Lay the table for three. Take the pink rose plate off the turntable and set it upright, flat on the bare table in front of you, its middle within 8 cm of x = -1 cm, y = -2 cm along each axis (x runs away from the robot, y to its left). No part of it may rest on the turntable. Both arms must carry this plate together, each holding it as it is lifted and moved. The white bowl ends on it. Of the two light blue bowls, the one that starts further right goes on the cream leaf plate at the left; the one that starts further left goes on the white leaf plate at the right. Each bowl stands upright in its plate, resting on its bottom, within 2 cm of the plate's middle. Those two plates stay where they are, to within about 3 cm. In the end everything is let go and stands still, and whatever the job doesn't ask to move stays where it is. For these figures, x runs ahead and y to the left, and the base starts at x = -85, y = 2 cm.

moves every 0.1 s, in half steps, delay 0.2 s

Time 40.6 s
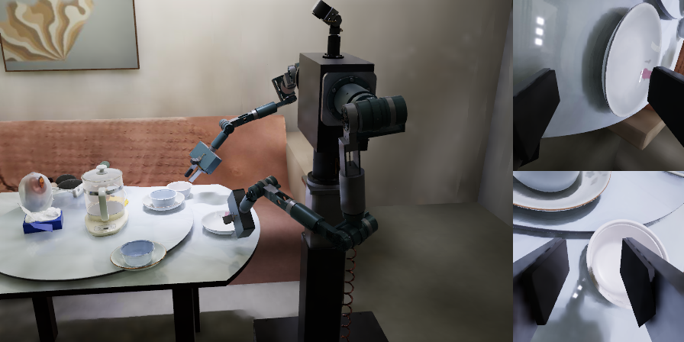C519 R422689757436574478444475579034e539607812 L477695647471573562473431567060e562653545 E490555

R492514496
R484530493
R477550489
R471564490
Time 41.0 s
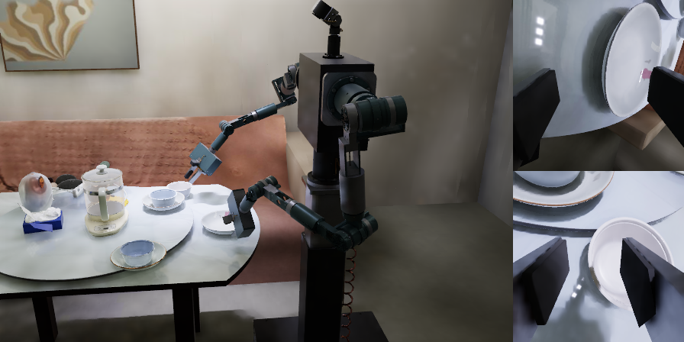C519 R421692756437574478443474578034e539609810 L477695647471573562473431567060e562653545 E490555

R480552493
R488536499
R494528500
R496522504
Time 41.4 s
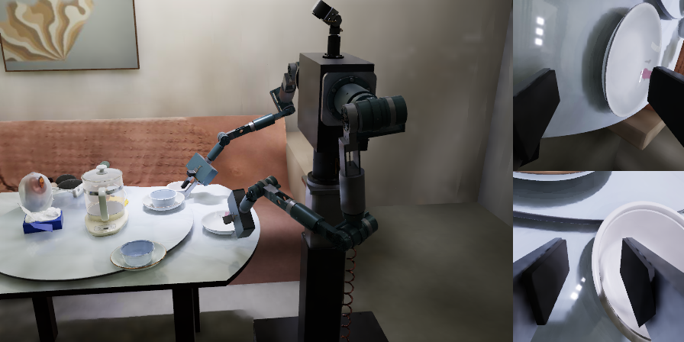C519 R417703755437574479443474578034e537618803 L477695647471573562473431567060e562653545 E490555

R498510502500498500466
R500502500500498500466
R500500500502500500488
hold
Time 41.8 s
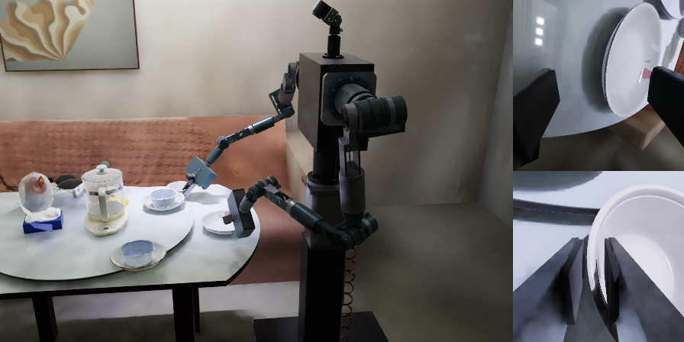C519 R416707756436574478443474578005e536620801 L477695647471573562473431567060e562653545 E490555

hold
hold
hold
hold
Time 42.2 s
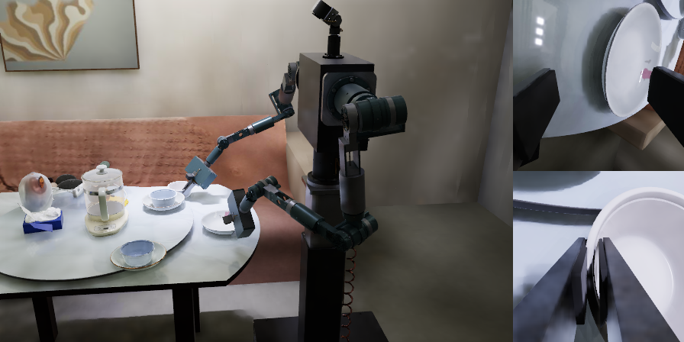C519 R416707756437574479443474578005e536620802 L477695647471573562473431567060e562653545 E490555

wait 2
R500474498
R502450496
R507418492500492500496
R513394485500484500496
R517386483502472502496
R517382485502460502496
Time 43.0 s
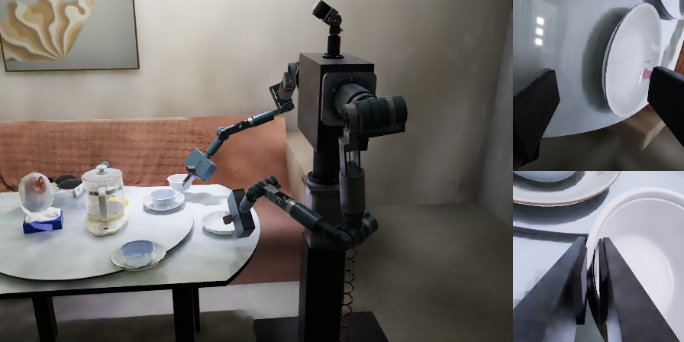C519 R417694754438575476440475576005e535612807 L477695647471573562473431567060e562653545 E490555

R536400466502456500496
R551412451502456500496
R566448434500456500496
R577484423502456500496
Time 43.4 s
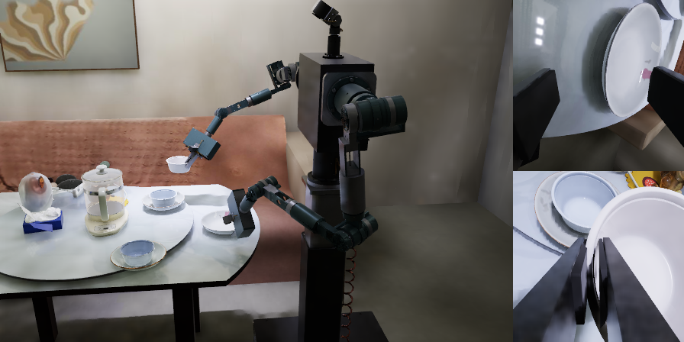C519 R424670746447574458421474555005e532591817 L477695647471573562473431567060e562653545 E490555

R583510417502456500496
R581522415500456500496
R579524413498456500496
R581524411498456500496
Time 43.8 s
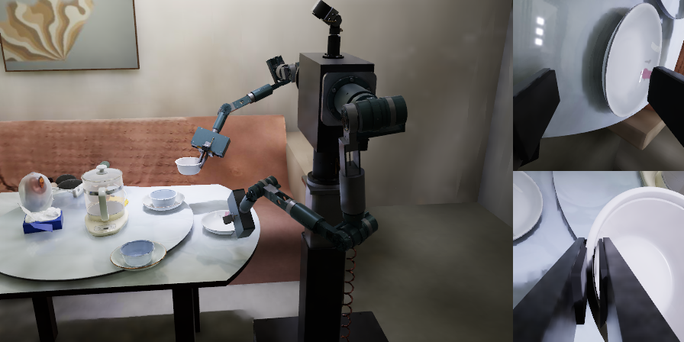C519 R441668729465575444406475524005e532588818 L477695647471573562472431567060e562653545 E490555

R577526413498456500496
R579532411498456500496
R575542415498456500496
R573552417498456498496
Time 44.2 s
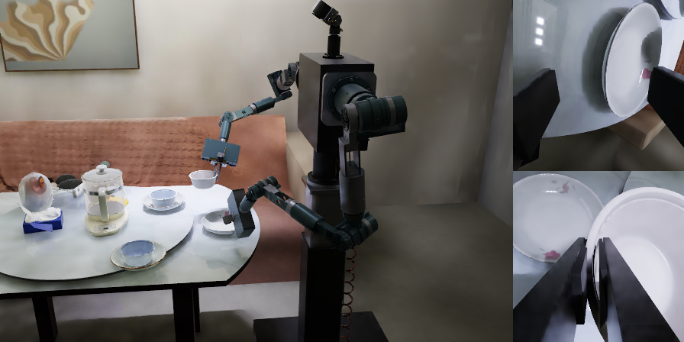C519 R459674711487575435404475491005e533604811 L477695647471573562473431567060e562653545 E490555

R566566426498462498496
R556574434498468500496
R539562454498484500496
R528546466
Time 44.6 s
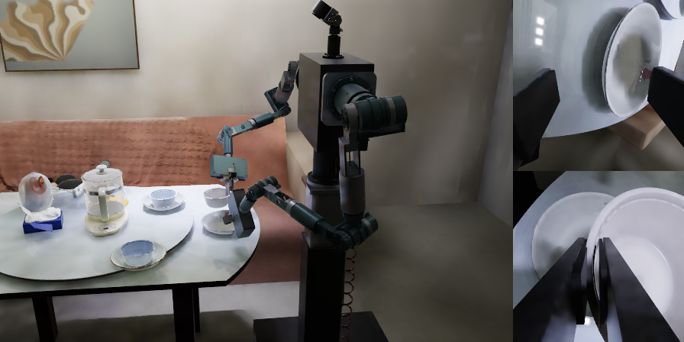C519 R474688695507575434411475462005e532620800 L477695647471573562473431567060e562653545 E490555

R515524485
R504504496
hold
hold
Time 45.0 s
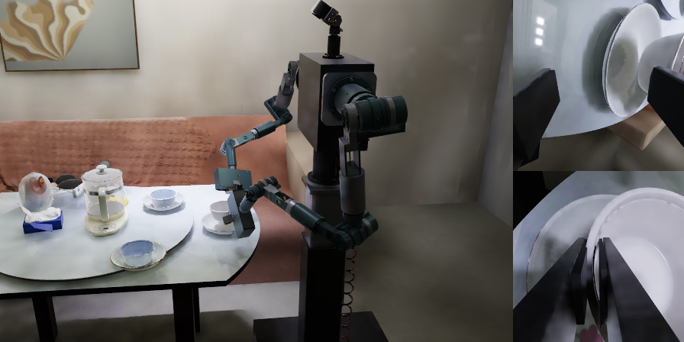C519 R479696689511574434413475458005e533626794 L477695647471573562472431567060e562653545 E490555

hold
R506522494
R511544487
R507538490
R504530496
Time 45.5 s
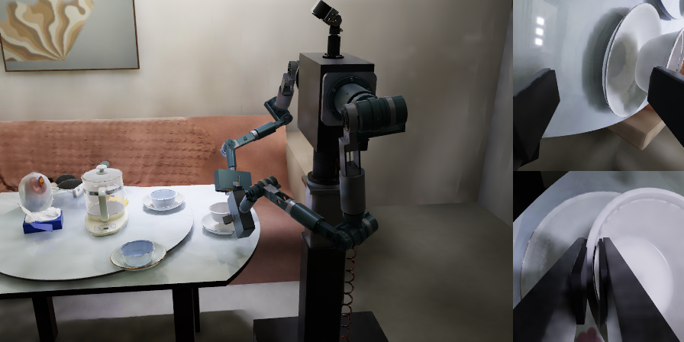C519 R479699688510574434413474458005e533627793 L477695647471573562472431567060e562653545 E490555

R500522500
R500514500
R500506500
hold
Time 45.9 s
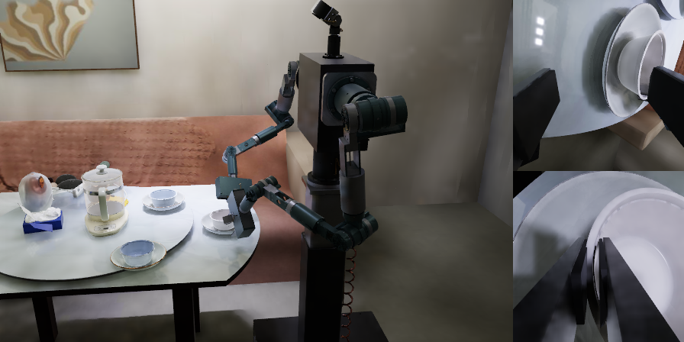C519 R480705688510574434413475458005e534630791 L477695647471573562472431567060e562653545 E490555

hold
hold
R500500500500498500519
R500500500500498500519
R500498500500500500509
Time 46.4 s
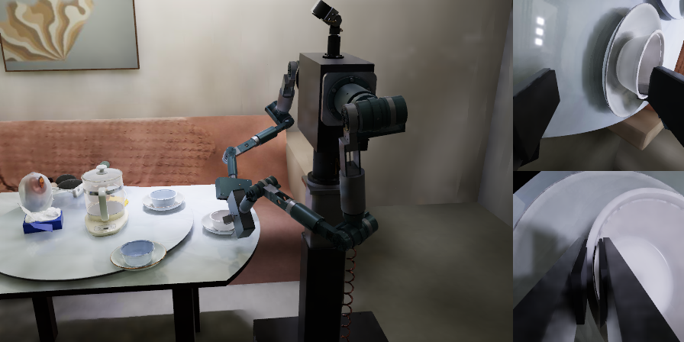C519 R480706688511574434413474457014e535630790 L477695647471573562472431567060e562653545 E490555

hold
R504482502
R508464504
R509438513500500500520
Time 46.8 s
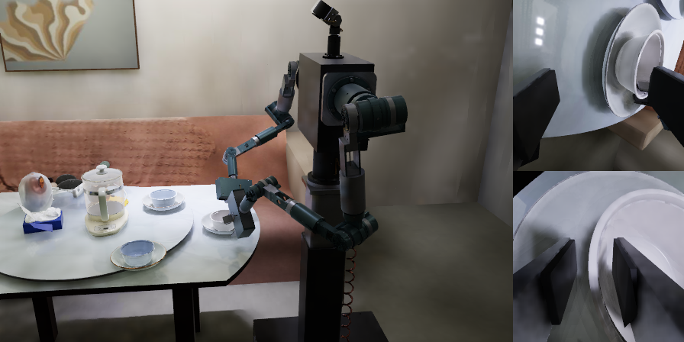C519 R481705688511574434413475457023e535629791 L477695647471573562472431567060e562653545 E490555

R509416521500500500519
R502412528500498502531
R496414532502498502527
R494444528502500502508
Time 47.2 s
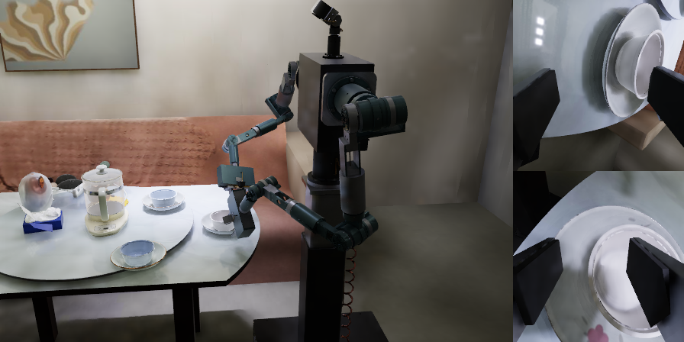C519 R482690690511574433413474457053e534623798 L477695647471573562472431567060e562653545 E490555

R496476526
R497490512
hold
hold
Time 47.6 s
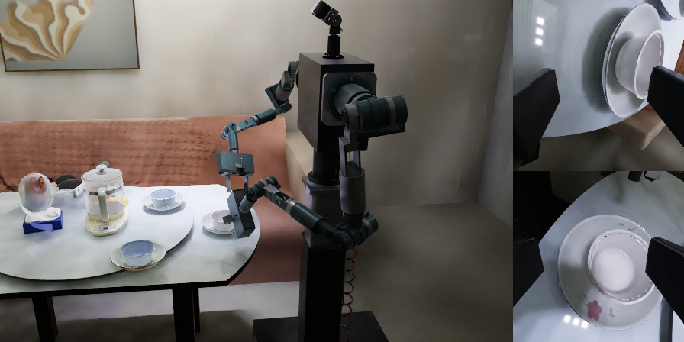C519 R481680696511574434413475457070e533615804 L477695647471573562472431567060e562653545 E490555

hold
hold
hold
hold
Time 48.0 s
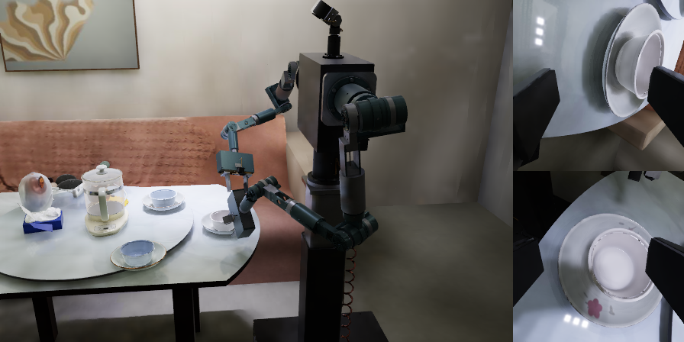C519 R481680696511575434413475457070e533615805 L477695647471573562472431567060e562653545 E490555

hold
hold
hold
hold
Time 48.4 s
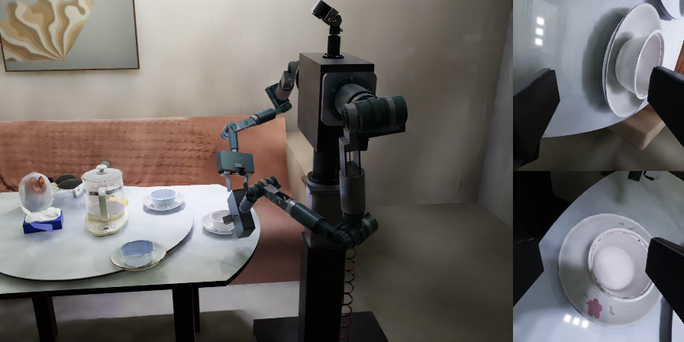C519 R481680696511575434413475457070e533615805 L477695647471573562472431567060e562653545 E490555

hold
hold
hold
hold
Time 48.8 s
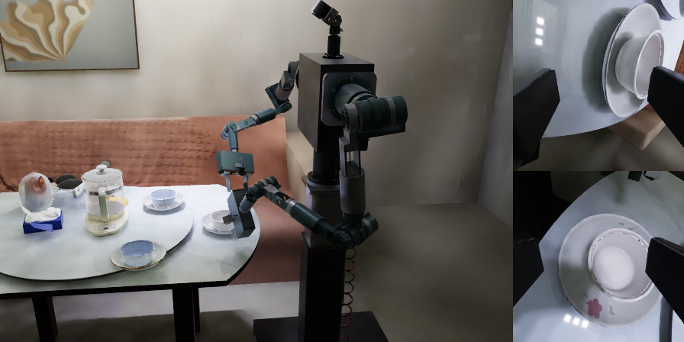C519 R481680696511575434413475457070e533615805 L477695647471573562472431567060e562653545 E490555

done
